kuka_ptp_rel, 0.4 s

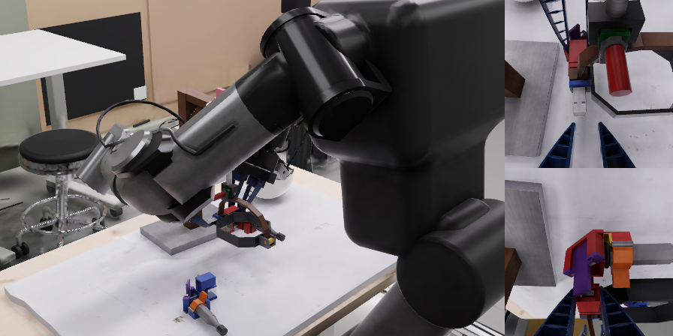R joints -42 -21 15 -68 -56 83 18, 419 -46 93, 0 53 -85, -100 -1 -1, 22. L joints -43 35 -35 -65 -85 -68 -8, 411 66 104, -1 -72 -70, -100 2 0, 21. Camera -554 884 768, 65 -65 -40, -71 -70 0

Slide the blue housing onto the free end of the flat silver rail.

R: GRIP(0.0)
L: PTP_REL {A1 6.10, A2 10.58, A3 -4.90, A4 2.35, A5 16.34, A6 -4.03, A7 20.10}
L: GRIP(20.8)
